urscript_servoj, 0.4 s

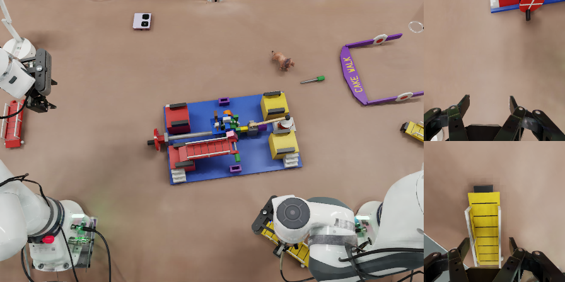R joints 85 -2 12 -163 16 150 28, -58 -223 43, -13 -19 -97, 82 -58 1, 73. L joints 120 73 -118 -160 60 109 42, 361 524 222, 17 -11 -98, -98 -9 -16, 72. Camera -94 15 1027, 35 1 -94, 1 -100 -1
servoj([1.4762, -0.0369, 0.2102, -2.8454, 0.2877, 2.6221, 0.4869]) # right
rq_move(36) # right
servoj([2.0889, 1.2683, -2.0645, -2.7957, 1.0464, 1.9081, 0.7364]) # left
rq_move(39) # left

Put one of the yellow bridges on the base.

servoj([1.4811, 0.0205, 0.2164, -2.8200, 0.2871, 2.6403, 0.4864]) # right
rq_move(219) # right
servoj([2.2619, 1.2875, -1.9812, -2.8263, 1.1586, 1.9503, 0.5019]) # left
rq_move(40) # left
